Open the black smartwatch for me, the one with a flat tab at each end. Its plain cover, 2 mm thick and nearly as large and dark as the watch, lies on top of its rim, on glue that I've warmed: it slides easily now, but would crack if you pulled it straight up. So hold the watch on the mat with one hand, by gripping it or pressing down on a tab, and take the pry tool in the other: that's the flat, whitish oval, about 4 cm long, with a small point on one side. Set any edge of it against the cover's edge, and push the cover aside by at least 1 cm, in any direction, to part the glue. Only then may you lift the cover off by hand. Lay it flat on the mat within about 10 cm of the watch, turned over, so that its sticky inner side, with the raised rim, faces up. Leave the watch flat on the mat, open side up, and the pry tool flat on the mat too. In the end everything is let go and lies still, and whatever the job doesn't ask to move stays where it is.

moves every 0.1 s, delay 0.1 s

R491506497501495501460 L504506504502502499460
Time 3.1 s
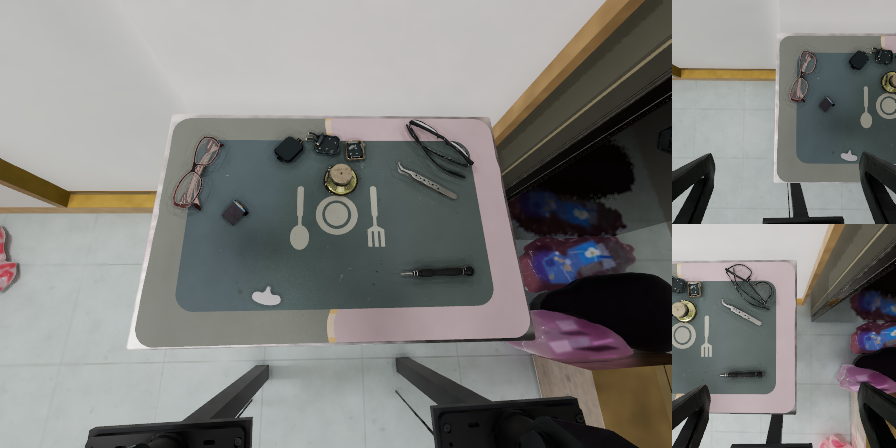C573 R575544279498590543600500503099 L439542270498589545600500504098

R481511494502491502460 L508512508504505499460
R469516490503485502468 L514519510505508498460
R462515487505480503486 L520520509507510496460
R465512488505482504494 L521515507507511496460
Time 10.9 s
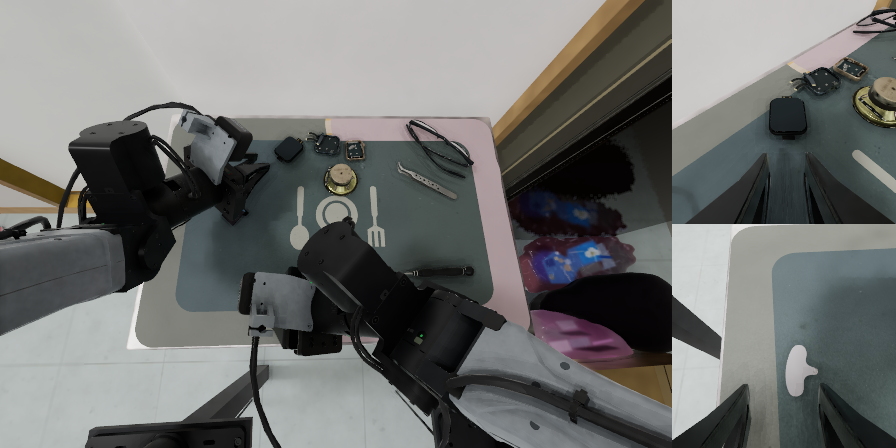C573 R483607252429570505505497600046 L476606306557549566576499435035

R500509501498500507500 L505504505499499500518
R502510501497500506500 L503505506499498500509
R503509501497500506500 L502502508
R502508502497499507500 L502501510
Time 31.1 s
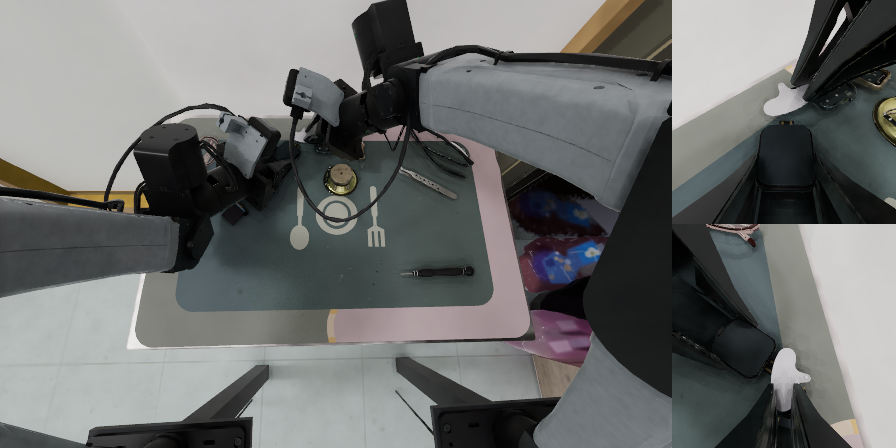C573 R493609322434572521516485598013 L484614312557546568577500436037

R506503495 L498501500
R506504496 L498501500
R506504496 L498501500
R506503495 L498501500
R506504495 L498501500
R506504495 L498501500
R506503495 L498501500
R506504495 L498501500
R506504495 L498501500
R506504495 L498501500
R506503495 L498501500
R506503495 L498501500
R505503495 L498501500
R504503495 L498501500
R504503495 L498501500
R503501497 L498501500
R503500498 L498501500
R503500498 L498501500
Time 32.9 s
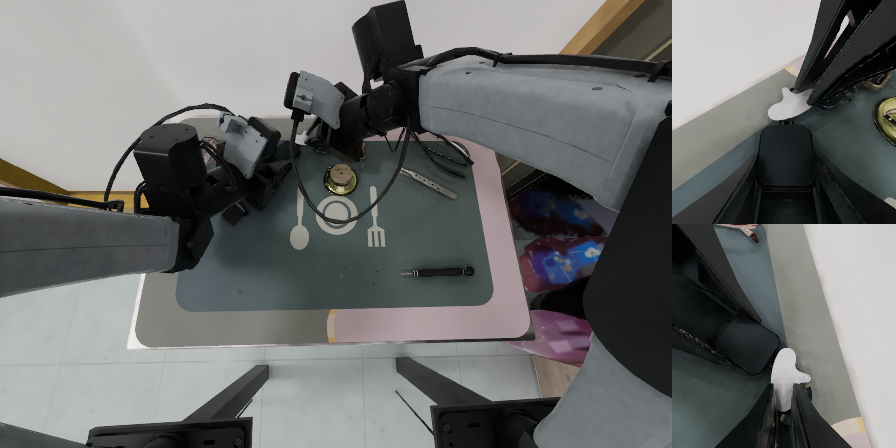C573 R494609321434573521516486598013 L484614312557546568577500436037

R503500498 L498501500
R503500498 L498501500
R502500498 L498501500
R501498499 L498501500
R501497500 L498501500
R501496501 L498501500
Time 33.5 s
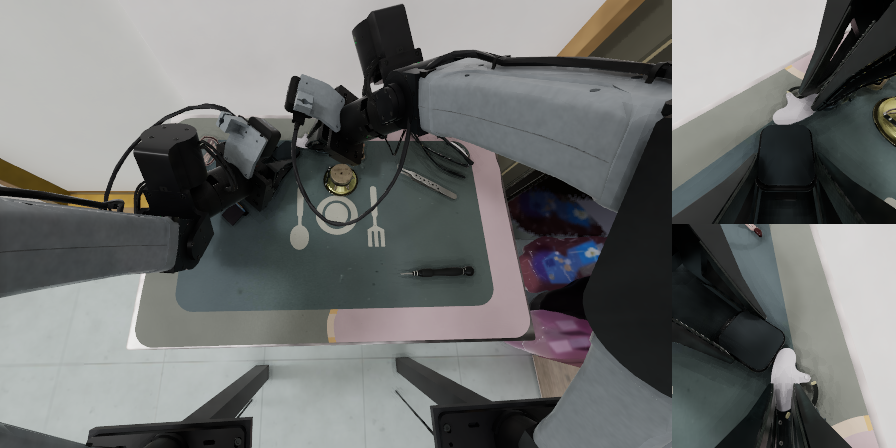C573 R494610320435573520515487598013 L484614312557546568577500436037

R501496501 L498501500
R499497500 L498501500
R497498498 L498501500
R495498497501499500500 L498501500
R494497498 L498501501
R492496497501498500500 L498501500
R490496496 L498501501
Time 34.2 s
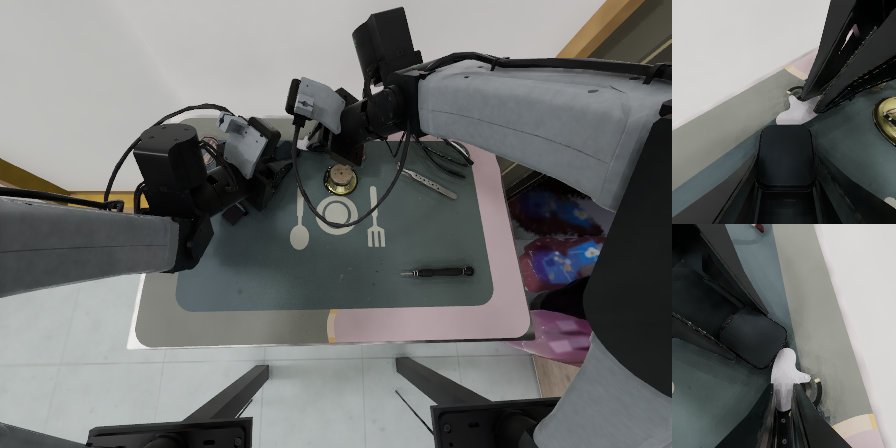C573 R494611320435574519515488598013 L483614312557546568577500436037

R489496495502497500500 L498501500
R487496494502497500500 L498501501
R487496494501497501500 L498501501
R487496493501497501500
R488496494501497501500
R489496494501497501500
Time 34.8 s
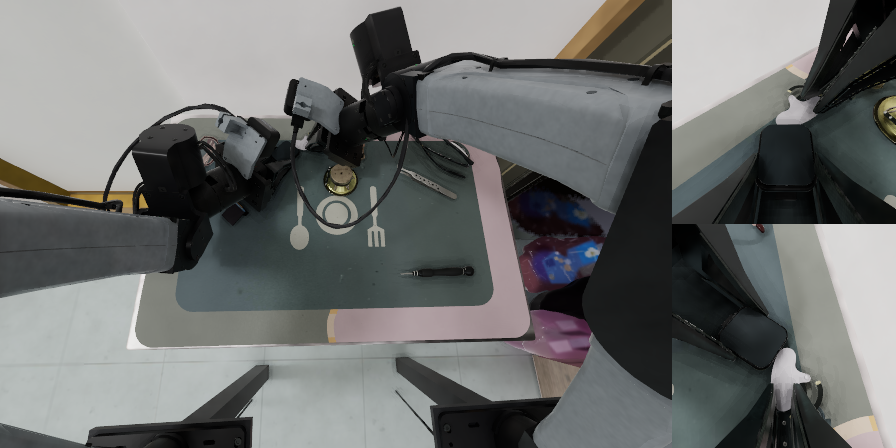C573 R494611320436574520515487598013 L483614312557546568577500436037

R489496495501497501500
R489496494501497501500
R489496494501497501500
R489496494501497501500
R489496494501497501500
R489496494501497501500
R489496494500497501500
R490496495500497502500
R500500500500500500500
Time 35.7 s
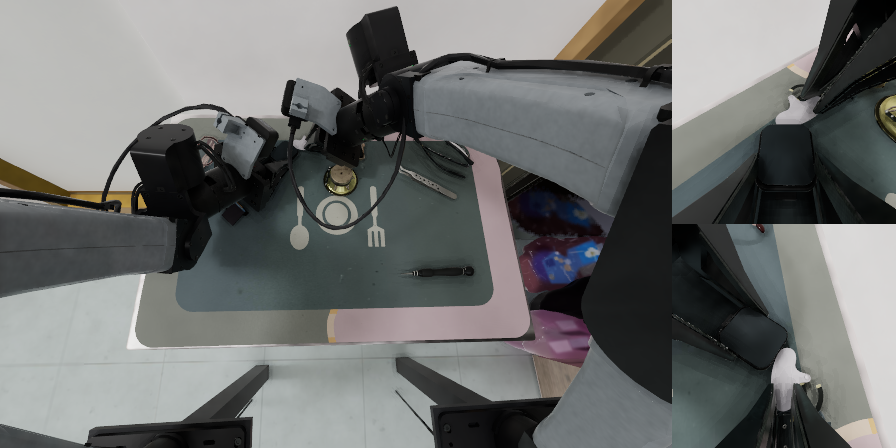C573 R493611320437575521515485598013 L483614312557546568577500436037

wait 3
R501499501
R503499502
R504499503500501501500
R505498503
R506498503499501502500
R507498504
R507497504499501503500 L502501501
R507497504499501504500
R506496503498501504500
R505496502498500504500
R505496503499501503500
R505496503499501503500
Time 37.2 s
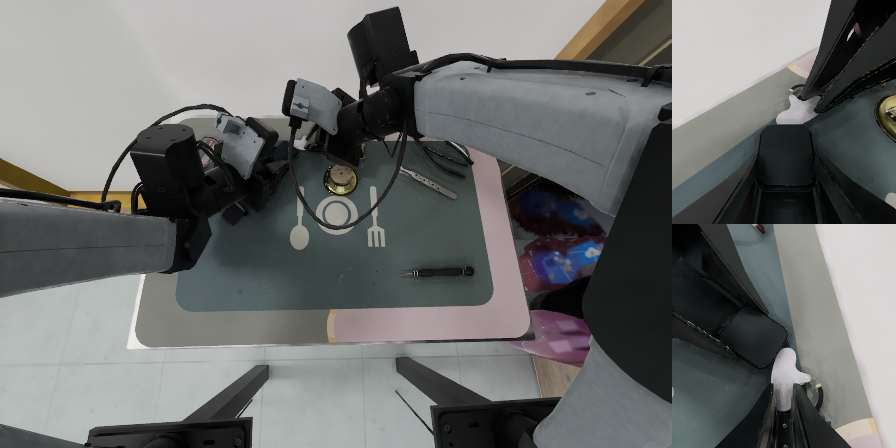C573 R493611319436574520515486598013 L483614312557546568577500436037

R505496503499501503500
R505497503499501503500
R505496503499501503500
R505497503499501503500
R505496503499501503500
R505497503499501503500
R505497503499501503500
R505497503499501503500
R505497503499501503500
R505496503499501503500
R504497503499500503500
R503497502
R502497502
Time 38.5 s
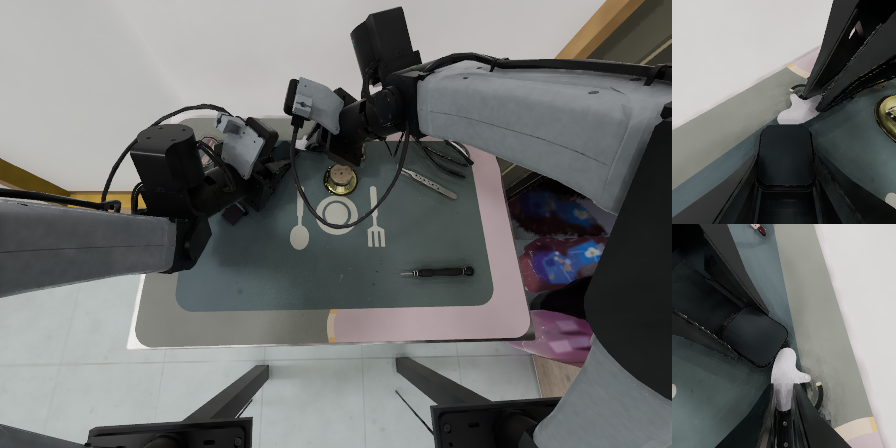C573 R494611319435573519515487598013 L483614312557546568577500436037

R502498502
R503498503
R503498503
R505499504
R506499504500502500500
R505499504
R505499503500501501500
R504499503
R504499503
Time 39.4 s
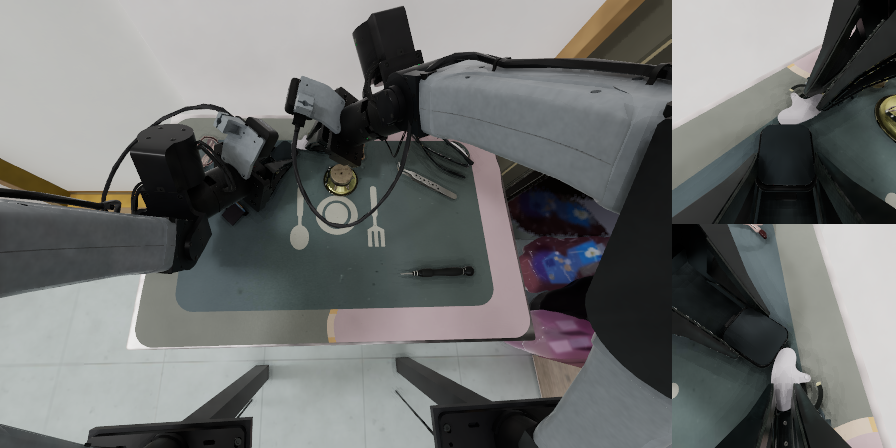C573 R494610319434573519514488598013 L483614312557546568577500436037

R504498503
R504499503
R503499502
R502499502
R502499502
R504499503
